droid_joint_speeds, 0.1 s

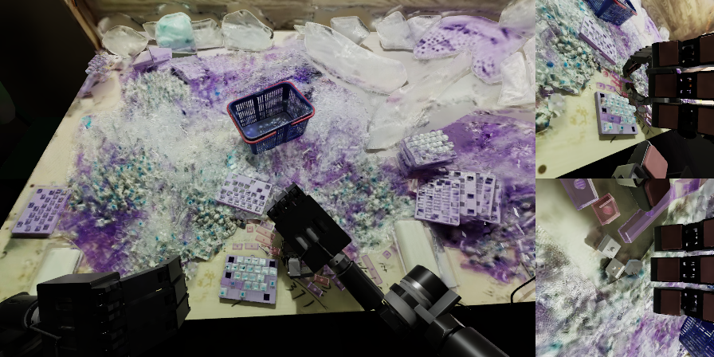R joints 111 -94 -116 -30 -17 -52 -7, 441 -66 16, 17 82 -54, 99 -13 11, 33, tips -23 92 160, -33 124 153, -39 146 130, -37 164 104. L joints 74 75 121 43 -141 -101 -23, 238 158 150, -54 -73 -42, -64 68 -35, 31, tips -19 -100 155, -32 -131 149, -39 -149 123, -38 -168 97. Camera 215 1 619, 53 -3 -85, -3 -100 2

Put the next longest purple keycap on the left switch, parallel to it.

[-0.04, -0.12, 0.19, 0.20, 0.15, -0.15, -0.27, 0.73, 0.000, 0.000, 0.000, 0.000, 0.000, 0.000, 0.000, 0.000, 0.000, 0.000, 0.000, 0.000, 0.00, 0.00, 0.00, 0.00, 0.00, 0.00, 0.00, 0.75, 0.000, 0.000, 0.000, 0.000, 0.000, 0.000, 0.000, 0.000, 0.000, 0.000, 0.000, 0.000]
